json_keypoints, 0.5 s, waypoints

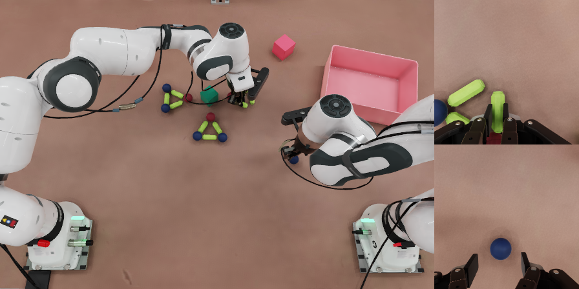R 229 -257 64, 0 0 -100, 27 -96 0, 59. L 456 -74 26, -10 -15 -98, -88 48 2, 17. Camera -107 9 1032, 36 1 -93, 1 -100 0
{"right": {"points": [228.6, -257.7, 183.6, 218.0, -218.9, 63.8, 239.7, -295.4, 63.5]}, "left": {"points": [468.3, -55.9, 144.0, 440.2, -64.7, 26.2, 472.7, -82.5, 25.6]}}

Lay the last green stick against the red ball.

{"right": {"points": [229.3, -254.9, 183.6, 217.8, -216.8, 63.6, 239.9, -293.5, 63.7]}, "left": {"points": [472.6, -56.7, 141.4, 451.8, -72.5, 23.9, 469.2, -82.6, 23.9]}}
